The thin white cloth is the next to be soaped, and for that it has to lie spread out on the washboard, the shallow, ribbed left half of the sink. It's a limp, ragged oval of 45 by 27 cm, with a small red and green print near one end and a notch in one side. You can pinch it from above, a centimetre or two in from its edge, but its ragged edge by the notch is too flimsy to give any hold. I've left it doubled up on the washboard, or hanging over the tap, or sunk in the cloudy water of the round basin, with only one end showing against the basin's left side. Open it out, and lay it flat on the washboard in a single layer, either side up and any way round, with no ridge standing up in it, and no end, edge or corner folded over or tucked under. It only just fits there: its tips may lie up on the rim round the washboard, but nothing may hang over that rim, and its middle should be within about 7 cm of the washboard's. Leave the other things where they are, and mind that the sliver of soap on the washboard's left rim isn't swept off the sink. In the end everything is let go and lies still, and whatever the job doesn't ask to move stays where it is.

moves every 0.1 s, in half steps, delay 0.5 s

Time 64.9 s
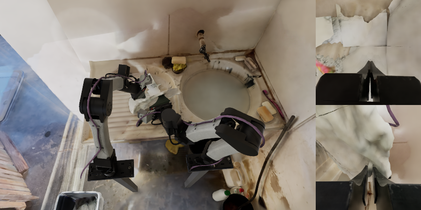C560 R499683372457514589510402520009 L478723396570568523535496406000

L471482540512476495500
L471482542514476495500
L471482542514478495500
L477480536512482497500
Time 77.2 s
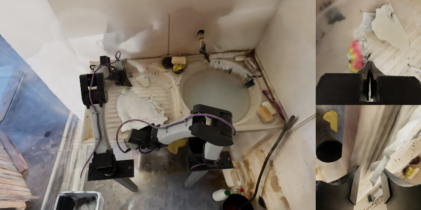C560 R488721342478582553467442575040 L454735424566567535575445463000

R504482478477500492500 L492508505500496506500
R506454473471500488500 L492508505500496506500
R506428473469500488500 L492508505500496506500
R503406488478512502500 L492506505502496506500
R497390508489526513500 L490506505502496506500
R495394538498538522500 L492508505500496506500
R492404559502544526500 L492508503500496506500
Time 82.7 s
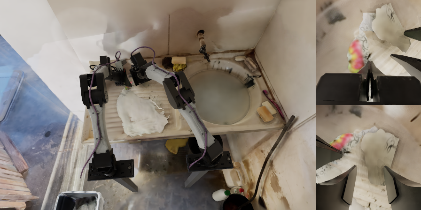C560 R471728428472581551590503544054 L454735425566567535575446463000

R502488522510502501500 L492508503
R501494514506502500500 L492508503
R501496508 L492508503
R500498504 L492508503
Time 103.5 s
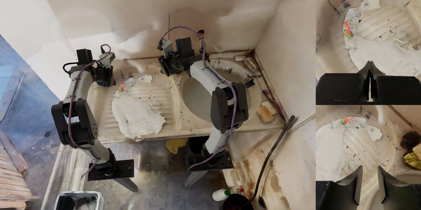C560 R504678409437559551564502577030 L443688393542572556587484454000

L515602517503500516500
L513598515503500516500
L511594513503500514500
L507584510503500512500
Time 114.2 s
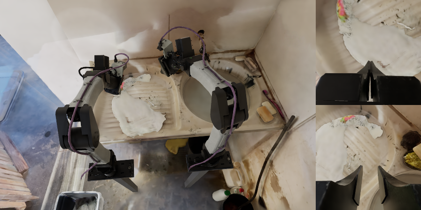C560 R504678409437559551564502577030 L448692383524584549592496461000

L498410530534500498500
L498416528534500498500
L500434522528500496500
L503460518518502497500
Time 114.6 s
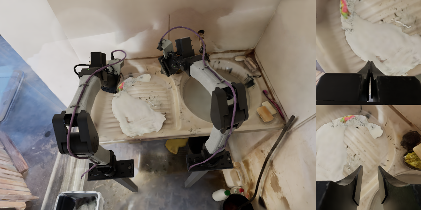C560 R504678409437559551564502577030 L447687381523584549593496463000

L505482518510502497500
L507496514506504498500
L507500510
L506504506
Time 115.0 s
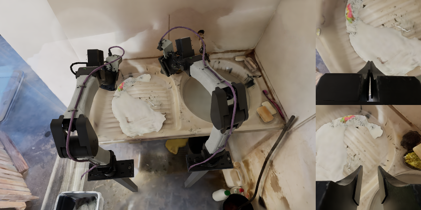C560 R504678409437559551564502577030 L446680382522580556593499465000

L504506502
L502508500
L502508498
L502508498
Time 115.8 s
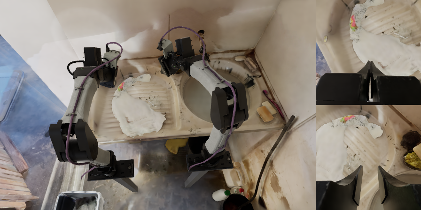C560 R504678409437559551564502577030 L446675385523575562593501464000

L500508498
L509536491494494500500
L519562483494490500500
L522580476492484501500
L522576476494480504500
L517558487502476506500
L514550493506474506500
L512550493506472506500
L512550493508472505500
L512552493508472505500
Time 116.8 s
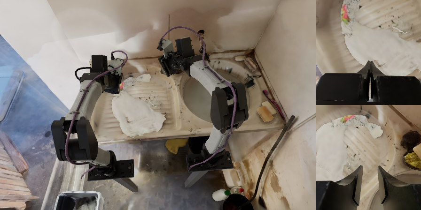C560 R504678409437559551564502577030 L450688381523580556594497465000

L512558493506472506500
L512560495504470506500
L512564497504472506500
L508568495502472506500
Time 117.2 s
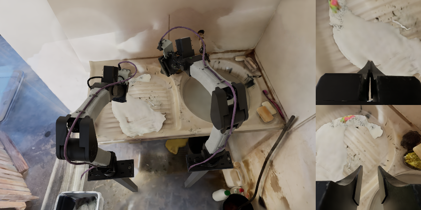C560 R504678409437559551564502577030 L455701376519583553596496472000

L504562498502474506500
L500548502504476506500
L495526508506482506500
L492522507506486506500
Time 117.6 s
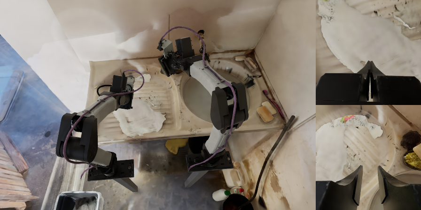C560 R504678409437559551564502577030 L460711373513583554598497480000

L490522507506488506500
L490528501502490506500
L490524499502492506500
L490518501502492506500
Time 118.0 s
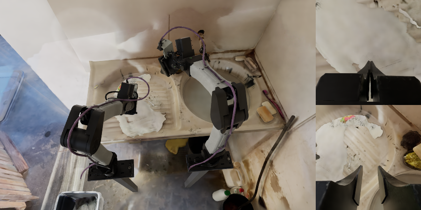C560 R504678409437559551564502577030 L462722371508585552599498487000

L490518501504494506500
L490520501502494506500
L490524497501494508500
L490522499501494508500
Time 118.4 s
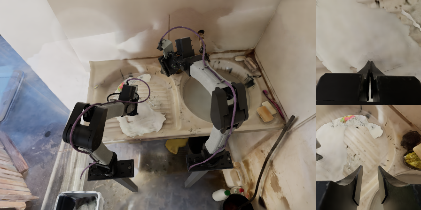C560 R504678409437559551564502577030 L463725371507584553599498490000

L489520493499494508500
L487520487496494506500
L487520481495494508500
L487518481495494508500
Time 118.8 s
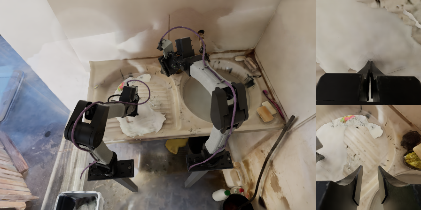C560 R504678409437559551564502577030 L463727372508583555599497490000

L487518481495494508500
L487518481492494507500
L487518481492494507500
L487518481492496507500
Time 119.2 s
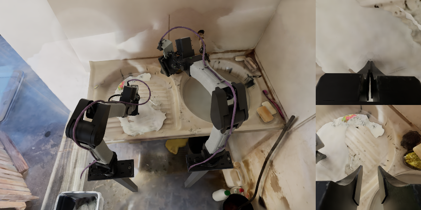C560 R504678409437559551564502577030 L463727374508582557599497490000

L487516481492496507500
L487516481492498505500
L489516481490498505500
L489516481490500505500
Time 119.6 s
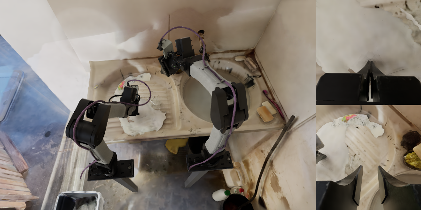C560 R504678409437559551564502577030 L463728374507581558600498491000

L489516481490500505500
L489516481490500505500
L489516481490500505500
L491514481490500505500
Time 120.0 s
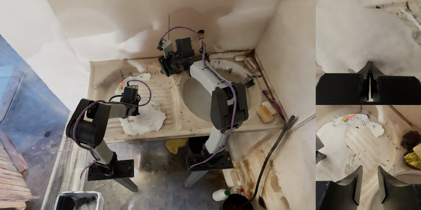C560 R504678409437559551564502577030 L463728374506581558600499492000

L491514481490500505500
L489514483490500505500
L491514483492500505500
L491514483492500505500
L491514483492500505500
L491514483492500505500
L491514483490500505500
L491514483490500505500
L491512483490500505500
L491512483492500503500
L491512483492500503500
L493512482492500503500
L495512482492502503500
L497510482492502503500
L495510482492502503500
L497510482492502503500
L495510482492502503500
L495510482492502503500
L495510482492500503500
L487512487492506503500
L479512491492510503500
L471514494492514503500
L466514498492518503500
L468514498492518503500
L472514498492518501500
L478514498492518501500
L478514498492516501500
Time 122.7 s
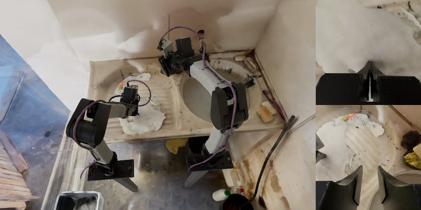C560 R504678409437559551564502577030 L462728374505581559600500491000

L478514498492516503500
L476512500494514502500
L478512498494512502500
L482512497494508502500
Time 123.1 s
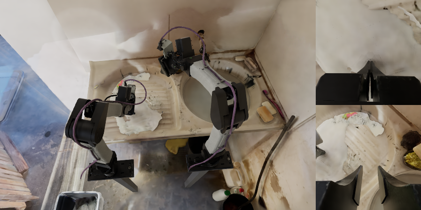C560 R504678409437559551564502577030 L458728376509581558599500486000

L486512495494506502500
L488512495494504502500
L488510495494502502500
L490510495494502502500
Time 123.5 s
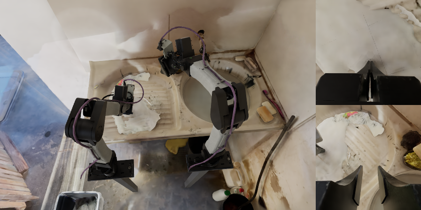C560 R504678409437559551564502577030 L456729377512581557598499480000

L490510495494502502500
L488510495494502502500
L488510495494502502500
L490510495494500500500
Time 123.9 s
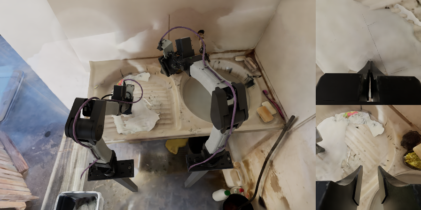C560 R504678409437559551564502577030 L455729377513581557597500477000

L490510495494500500500
L490510495494500500500
L490510495494500500500
L490510495494500500500
L492506495494500500500
L494502494494500500500
L496494494494500500500
L498486494494500500500
L496466494494500500500
L495444492
L493408492
L492374503
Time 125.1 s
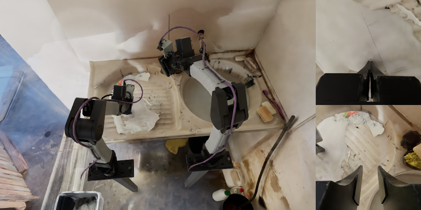C560 R504678409437559551564502577030 L455729377513581557597500477000

L487338521518502497514
L493354545528502494513
L491344545536504493510
L489338537535504491513
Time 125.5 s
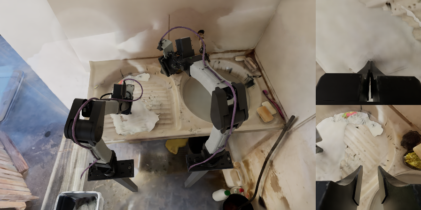C560 R504678409437559551564502577030 L455728374512585551597500477000

L493354541535504491512
L493332547541506489507
L495324540541508489513
L499348538537508487513
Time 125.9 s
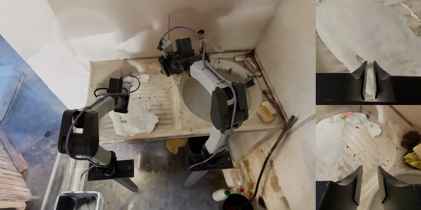C560 R504678409437559551564502577030 L452714369510589545598500478013

L496332534541508487508
L496322526541510487513
L500342530539510489513
L500326528543510489508
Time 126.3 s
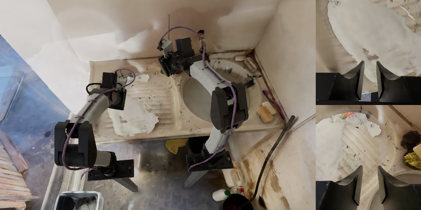C560 R504678409437559551564502577031 L448703368509587548598502479027

L508364523539512489500
L508386525537510491500
L512410525535510491500
L514414529535508491500
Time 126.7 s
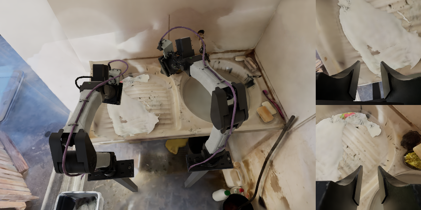C560 R504678409437559551564502577031 L445688369510585552598501480046

L512412533538508493500
L513410537540508493500
L511418535538506493500
L508440529530504496500
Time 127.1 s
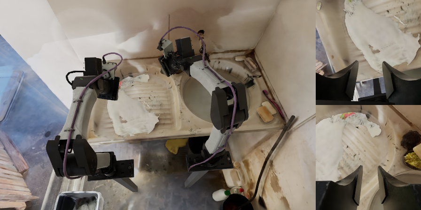C560 R504678409437559551564502577031 L443680368512584553598500479049

L504466526520502497500
L502486524510502499500
L499494518506500500500
L499498512
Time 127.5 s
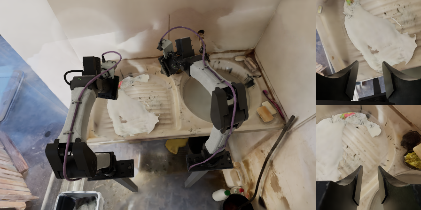C560 R504678409437559551564502577031 L444675368514581557597499477049

L499504508
L498506504
L498508502
L498506500
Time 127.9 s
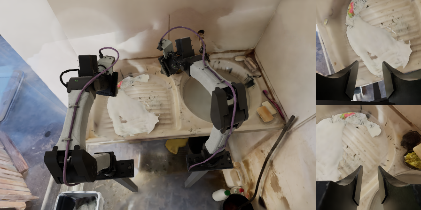C560 R504678409437559551564502577031 L445669371517575564597499475049

L498504498
hold
hold
hold
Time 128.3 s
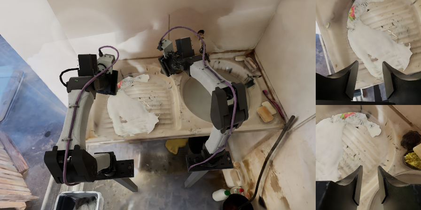C560 R504678409437559551564502577031 L445669372517573566597500475049

hold
hold
hold
hold
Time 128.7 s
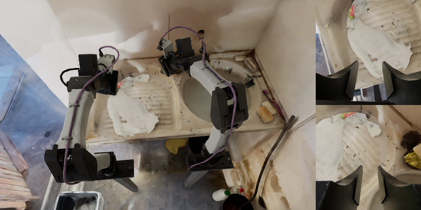C560 R504678409437559551564502577031 L445669372517574565597500475049

hold
hold
hold
hold
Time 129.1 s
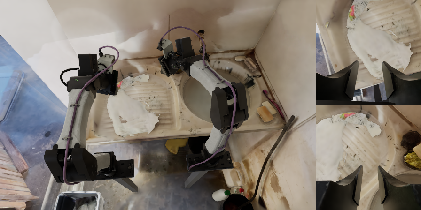C560 R504678409437559551564502577031 L445669372517574565597500475049

hold
hold
hold
hold
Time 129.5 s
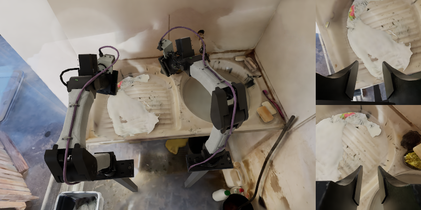C560 R504678409437559551564502577031 L445669372517574565597500475049

done
